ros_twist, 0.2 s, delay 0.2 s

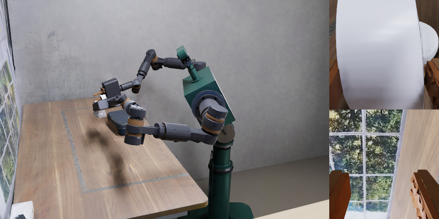R 734 -129 177, 82 54 -19, -15 -12 -98, 27. L 673 35 176, 52 -74 -43, -82 -57 0, 35. Base. Camera 293 1794 807, 2 -94 -34, -100 -2 0

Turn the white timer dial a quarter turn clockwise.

right_twist: {linear: {x: 0.000, y: 0.003, z: 0.007}, angular: {x: 0.00, y: -0.01, z: 0.00}}
right_gripper: {position: 0.026}
left_twist: {linear: {x: -0.209, y: -0.143, z: -0.010}, angular: {x: -0.03, y: -0.01, z: 0.00}}
left_gripper: {position: 0.018}
cmd_vel: {linear: {x: 0.000, y: 0.000}, angular: {z: 0.00}}
